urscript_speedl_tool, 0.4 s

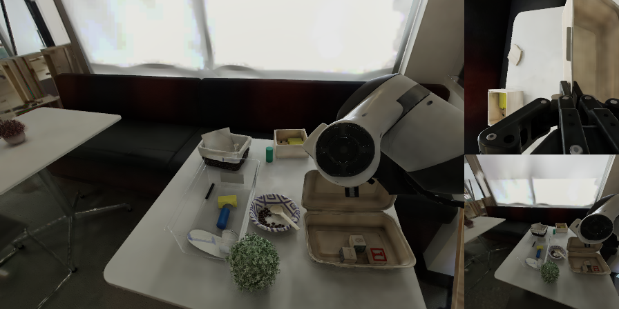R 268 397 478, 41 64 65, -6 73 -68, 6. Camera 589, -4 56 83, 100 8 0

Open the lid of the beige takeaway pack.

speedl(in_tool([0.007, 0.018, -0.019, 0.17, -0.01, 0.06]), a=5)
rq_move(254)
